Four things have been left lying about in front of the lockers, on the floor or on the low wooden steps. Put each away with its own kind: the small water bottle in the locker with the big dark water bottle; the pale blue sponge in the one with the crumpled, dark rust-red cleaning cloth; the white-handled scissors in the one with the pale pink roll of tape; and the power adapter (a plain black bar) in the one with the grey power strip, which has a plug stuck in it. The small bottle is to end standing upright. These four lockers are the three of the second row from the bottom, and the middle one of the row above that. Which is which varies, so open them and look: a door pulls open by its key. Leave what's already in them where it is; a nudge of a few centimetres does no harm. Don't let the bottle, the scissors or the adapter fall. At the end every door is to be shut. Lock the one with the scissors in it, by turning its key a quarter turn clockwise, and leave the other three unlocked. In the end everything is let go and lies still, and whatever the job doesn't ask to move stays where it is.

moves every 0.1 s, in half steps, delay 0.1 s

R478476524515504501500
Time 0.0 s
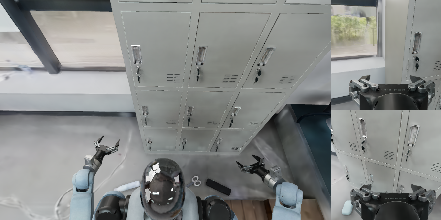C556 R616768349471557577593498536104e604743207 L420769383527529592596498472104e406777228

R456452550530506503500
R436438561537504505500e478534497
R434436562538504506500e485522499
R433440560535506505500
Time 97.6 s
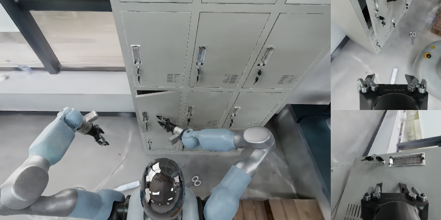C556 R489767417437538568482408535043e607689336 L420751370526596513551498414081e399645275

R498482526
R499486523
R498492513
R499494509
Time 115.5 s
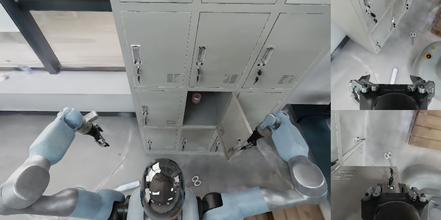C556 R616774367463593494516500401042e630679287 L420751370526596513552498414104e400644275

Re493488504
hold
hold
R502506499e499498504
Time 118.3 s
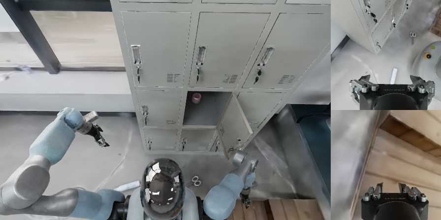C556 R653901298523589460523455414042e609747333 L420751370526596513552498414104e400644275

R501508485e497510497
R499504496
hold
hold
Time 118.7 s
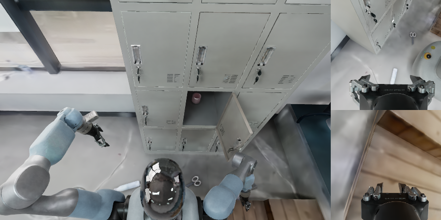C556 R653902296524588460524454414042e609749332 L420751370526596513552498414104e400644275

hold
hold
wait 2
R469522533505496503500e485510507
R381576617520486508500e449536523
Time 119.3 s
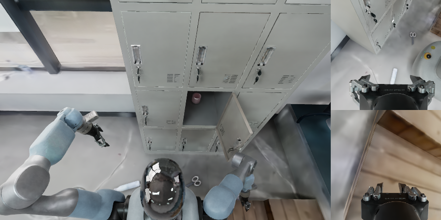C556 R652904297524589461525455414042e605752334 L420751370526596513552498414104e400644275

R253630704536476520500e403564538
R307590644525484517500e428546526
R263582631526486521500e416552519
R194586645535488524500e390568511
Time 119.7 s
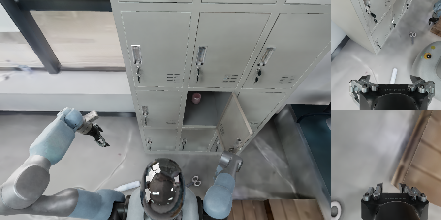C556 R614924329519597483539476411042e590761338 L420751370526596513552498414104e400644275

R224564608523490526500e407550512
R291530563517496520500e431536502
R364520547516500510500e450528495
R374510527508498512500e458518501
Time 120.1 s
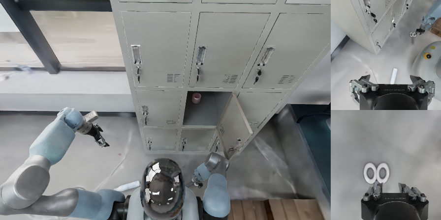C556 R559934348502600500546499411042e577769339 L420751370526596513552498414104e400644275

R480502504
R520500502
R506500500
R506500498
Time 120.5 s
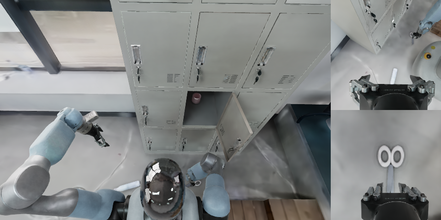C556 R557935349502600501546500411042e573771339 L420751370526596513552498414104e400644275

R504500499
R504500499
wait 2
R504508501
R507516502
R506518504500502500500
R502516506
R500514506
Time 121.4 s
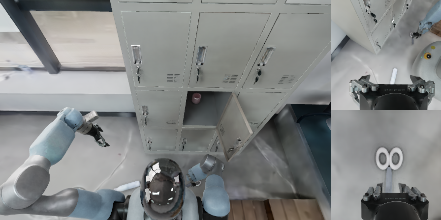C556 R559938349502600500545499411042e572773337 L420751370526596513552498414104e400644275

R499514504
R499510504500502500500
R499510504
R496510506
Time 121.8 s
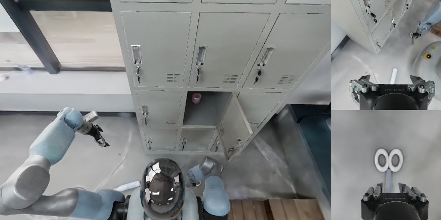C556 R560940349502600500545499411042e571776335 L420751370526596513552498414104e400644275

R497510503
R497508505501502502500
R499508504
R499508504
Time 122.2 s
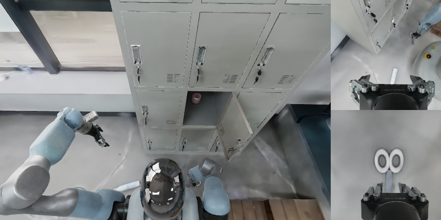C556 R560942350502600500544499410042e570778333 L420751370526596513552498414104e400644275

R497510503
R495510504
R497510503500502500500
R499508504
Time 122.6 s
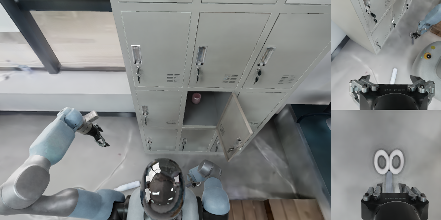C556 R561944350502600500544499410042e569780332 L420751370526596513552498414104e400644275

R497508505
R497506505
R495504504
R494500502
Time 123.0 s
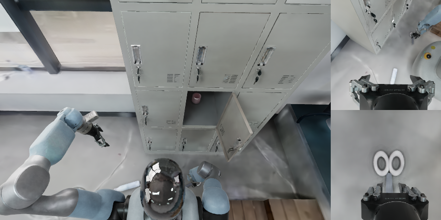C556 R562945350502600500543499410042e568781330 L420751370526596513552498414104e400644275

R494500502
R494500502
R494500502
R494500500
hold
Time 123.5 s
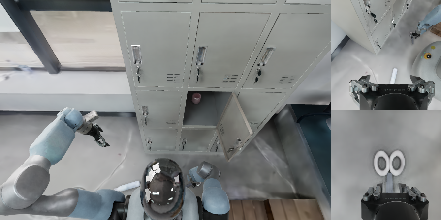C556 R561945350502600500543499410042e568782330 L420751370526596513552498414104e400644275

hold
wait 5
R501502502
R501504502
R502504499
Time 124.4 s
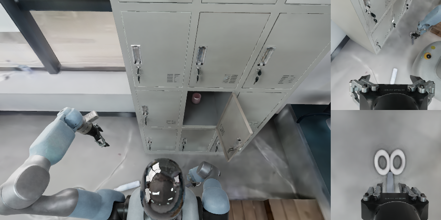C556 R560945351502600500543499410042e568782330 L420751370526596513552498414104e400644275

R504504499
R502504499
R502504499
hold
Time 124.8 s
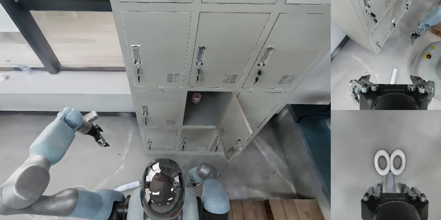C556 R560946351502600500543499410042e567783329 L420751370526596513552498414104e400644275

R502504499
hold
hold
hold
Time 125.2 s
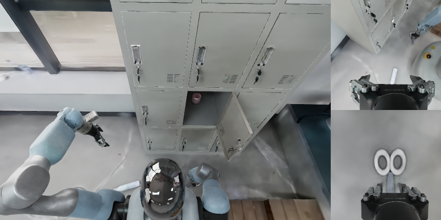C556 R560946351502600500543499410042e567783329 L420751370526596513552498414104e400644275

R502502499
hold
R500500500
hold
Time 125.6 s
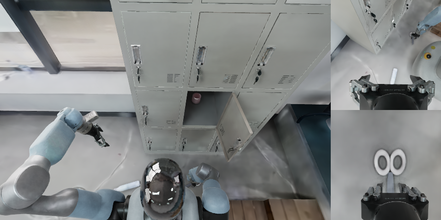C556 R561946351502600500543499410042e566783329 L420751370526596513552498414104e400644275

R500498500
R500496500
hold
R505498503
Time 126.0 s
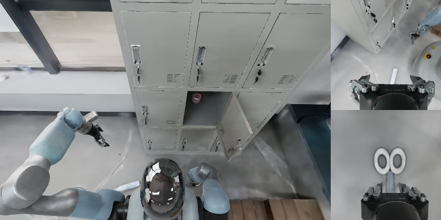C556 R560946350502600500543499410042e567783329 L420751370526596513552498414104e400644275

R505500503
R505500503
R505498503500500500460
R503500501500500500460
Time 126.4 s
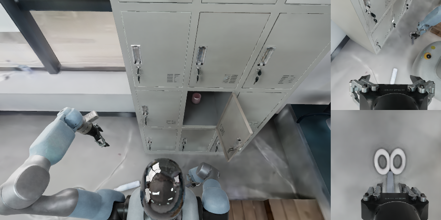C556 R560946350502600500543499410030e567783329 L420751370526596513552498414104e400644275

R500500500500500500470
R498500501500500500484
R497500499500500500483
R497500499500500500484
R497466499
R498430501
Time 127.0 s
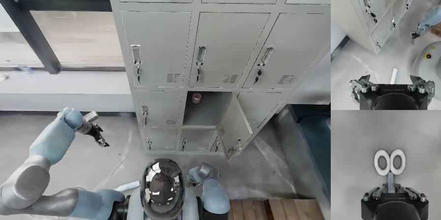C556 R560944350502600500543499410017e569780331 L420751370526596513552498414104e400644275

R498446501
R493482492
R496500487
hold
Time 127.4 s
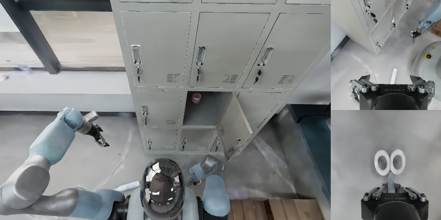C556 R560937350502600500543499410017e573773337 L420751370526596513552498414104e400644275

hold
hold
hold
hold
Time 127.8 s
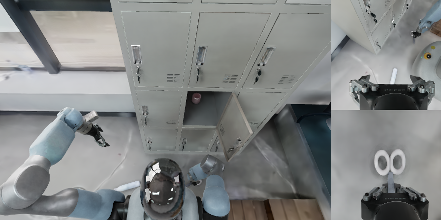C556 R561937350502600500543499410017e573772338 L420751370526596513552498414104e400644275

hold
R501494510e499494504
R508474531497502497490e502478518
R516446562496506495490e505454534
R521414596496508493490e510430549
R528384611492510490490e512408557
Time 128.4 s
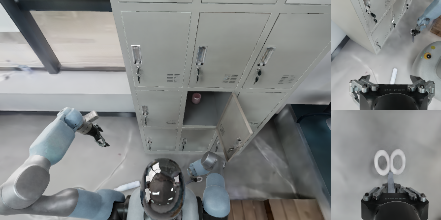C556 R564928360506600496540494409017e574763343 L420751370526596513552498414104e400644275

R525356620492514490490e513386559
R519330620491514492490e512368557
R517306610489514493490e514354548
R513286597489514493490e516342535
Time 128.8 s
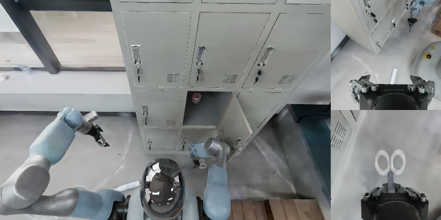C556 R569894382512598487530484406017e577739353 L420751370526596513552498414104e400644275

R507274578488514496490e515338520
R499270553487514498490e515338506
R496272533487512500490e513342489
R489282512488510502490e513354477
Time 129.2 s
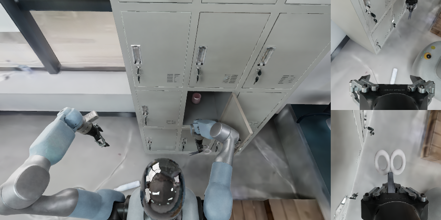C556 R570848393512596475519473406017e580709355 L420751370526596513552498414104e400644275

R489298497488508502490e513368468
R487324485490508501490e509388463
R487356481492506503490e507410464
R489392480492502503490e507436470
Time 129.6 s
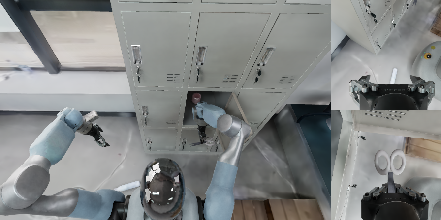C556 R567812391509594467514466407017e582687350 L420751370526596513552498414104e400644275

R494436487e503464482
R494476496e500486494
R497494497
R499500496
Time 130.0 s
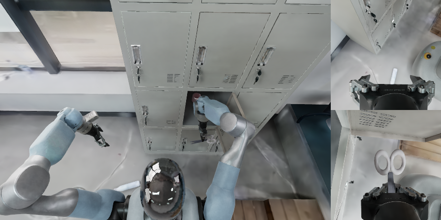C556 R567804389509593466514465408017e582680347 L420751370526596513552498414104e400644275

hold
hold
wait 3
R500500513503500501490e499506503
R499508549509500503490e495518510
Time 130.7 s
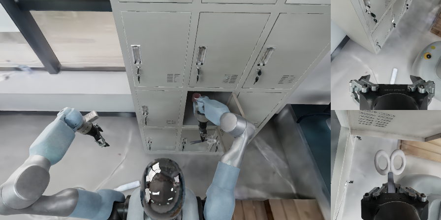C556 R567804391508594467515466407017e582682348 L420751370526596513552498414104e400644275

R498516597516498505490e488538521
R498522633523496505490e482554529
R498522652529496505490e479564532
R503518655532496506490e480566528
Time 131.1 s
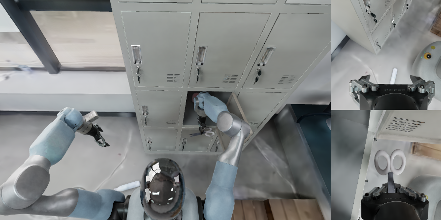C556 R566808413506598480519479404017e579690352 L420751370526596513552498414104e400644275

R507514643530498507490e479568526
R513512622525500504490e482564521
R514510592520500502490e484554516
R507506559513500502490e490532509
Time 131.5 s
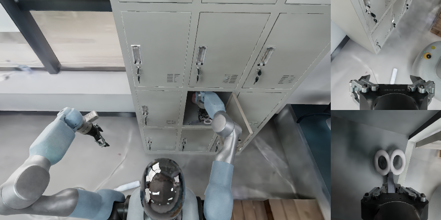C556 R568811436502600497521497402017e576700356 L420751370526596513552498414104e400644275

R502502527507500502490e495514504
R501500508
hold
hold
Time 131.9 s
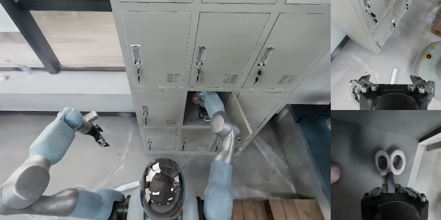C556 R569811439501600500521500402017e576703357 L420751370526596513552498414104e400644275

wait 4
R500504500
R500508500
R500510500
R499512498
R500512500
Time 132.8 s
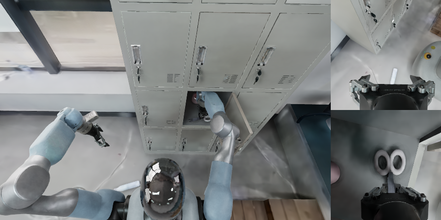C556 R569812440501600500521500402017e576704357 L420751370526596513552498414104e400644275

R498510501
R498512501
R498510501
R500508500
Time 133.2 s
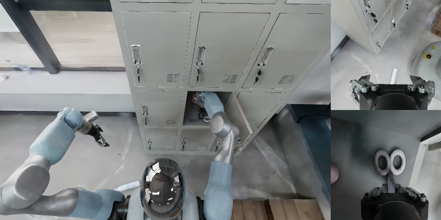C556 R569814440501600500521500402017e575705357 L420751370526596513552498414104e400644275

R500508500
R500512500
R498510501
R498510501
